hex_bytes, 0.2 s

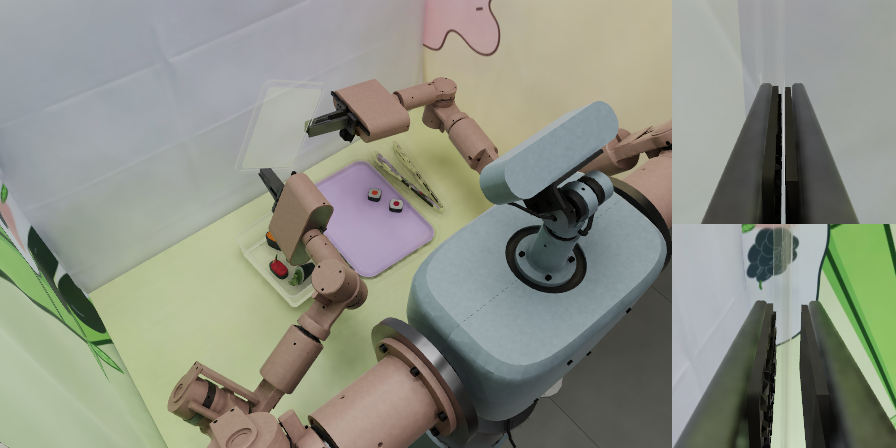R -45 888 855, -87 -12 -48, 49 -7 -87, 7. L -136 950 786, -50 7 86, -35 89 -28, 0. Camera 1180, 0 82 57, 100 0 0

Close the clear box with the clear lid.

800803808804800741F797FA8058368C97B87FEFFF
